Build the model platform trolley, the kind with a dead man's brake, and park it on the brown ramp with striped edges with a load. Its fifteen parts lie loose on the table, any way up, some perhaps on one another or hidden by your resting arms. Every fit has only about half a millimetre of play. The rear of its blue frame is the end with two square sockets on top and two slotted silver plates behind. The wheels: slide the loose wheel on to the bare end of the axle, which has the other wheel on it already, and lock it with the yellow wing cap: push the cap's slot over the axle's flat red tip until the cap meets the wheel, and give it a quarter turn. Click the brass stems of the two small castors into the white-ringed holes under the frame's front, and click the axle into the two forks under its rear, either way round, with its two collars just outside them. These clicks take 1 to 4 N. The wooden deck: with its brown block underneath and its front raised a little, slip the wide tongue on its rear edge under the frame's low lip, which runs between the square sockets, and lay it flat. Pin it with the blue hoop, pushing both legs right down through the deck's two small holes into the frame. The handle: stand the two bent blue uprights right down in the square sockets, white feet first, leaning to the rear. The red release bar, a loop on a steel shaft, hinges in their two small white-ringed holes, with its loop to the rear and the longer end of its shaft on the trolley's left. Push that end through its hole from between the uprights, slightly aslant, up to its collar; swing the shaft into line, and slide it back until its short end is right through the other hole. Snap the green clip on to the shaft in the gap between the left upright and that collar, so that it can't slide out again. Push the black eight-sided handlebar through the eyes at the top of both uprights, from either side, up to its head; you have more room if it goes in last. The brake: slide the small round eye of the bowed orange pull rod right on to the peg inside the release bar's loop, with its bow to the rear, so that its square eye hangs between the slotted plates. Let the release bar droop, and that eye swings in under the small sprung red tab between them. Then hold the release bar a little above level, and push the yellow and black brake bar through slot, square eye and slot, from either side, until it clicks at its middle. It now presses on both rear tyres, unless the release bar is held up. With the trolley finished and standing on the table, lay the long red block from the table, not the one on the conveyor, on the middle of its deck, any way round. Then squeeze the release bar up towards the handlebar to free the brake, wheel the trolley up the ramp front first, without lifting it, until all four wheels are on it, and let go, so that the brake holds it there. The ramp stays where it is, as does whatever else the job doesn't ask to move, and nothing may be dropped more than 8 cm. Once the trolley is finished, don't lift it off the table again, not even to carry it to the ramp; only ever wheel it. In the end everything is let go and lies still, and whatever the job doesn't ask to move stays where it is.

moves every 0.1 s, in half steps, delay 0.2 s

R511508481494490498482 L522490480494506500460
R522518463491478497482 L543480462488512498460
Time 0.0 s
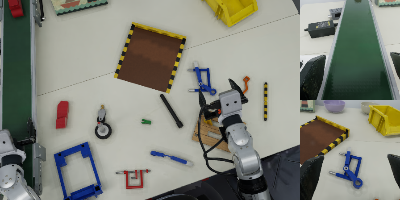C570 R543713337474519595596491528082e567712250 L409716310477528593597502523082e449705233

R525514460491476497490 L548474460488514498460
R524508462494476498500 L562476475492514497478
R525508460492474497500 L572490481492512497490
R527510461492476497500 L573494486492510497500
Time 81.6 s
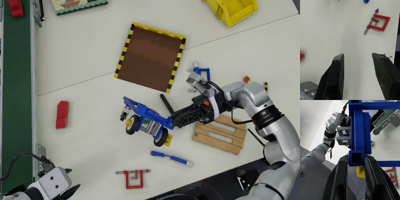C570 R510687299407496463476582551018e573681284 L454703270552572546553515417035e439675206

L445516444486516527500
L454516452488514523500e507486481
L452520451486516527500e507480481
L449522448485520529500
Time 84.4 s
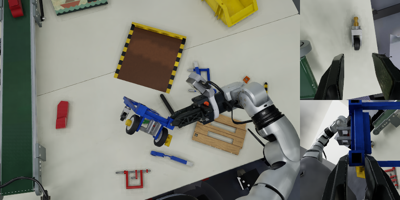C570 R510687299407496463476582551018e573681284 L426722247504600503506502400035e440665205

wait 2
L500528500
L500556500501498498500
L499560497
L497550497
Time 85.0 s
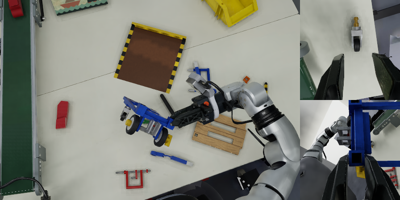C570 R510687299407496463476582551018e573681284 L426727247505600503506503400035e440664206

L499538497
L501534498
L503520499
L503508499
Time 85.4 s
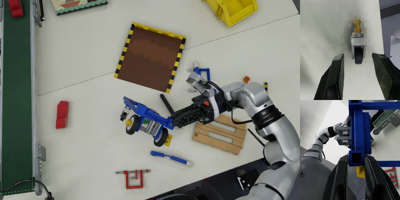C570 R510687299407496463476582551018e573681284 L426734247504600502506502400035e439663210

L502502501501498498465
L502500501501498498465
L502500501501498498481
L501500498500498500484
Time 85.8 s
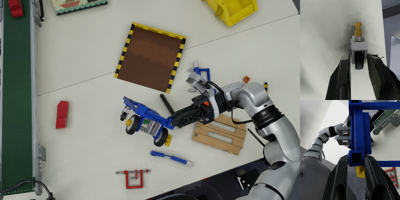C570 R510687299407496463476582551018e573681284 L426735247504600503507502400017e439662212

L501500498500500500484
L500500500500500500484
L500482500
L500466500
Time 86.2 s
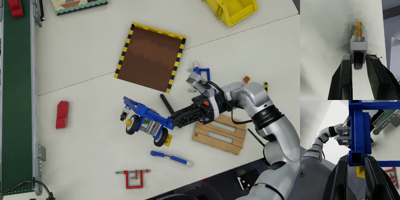C570 R510687299407496463476582551018e573681284 L426735246505600503507503400017e439663211

L501452504
L499450504
L499466504
L499484504
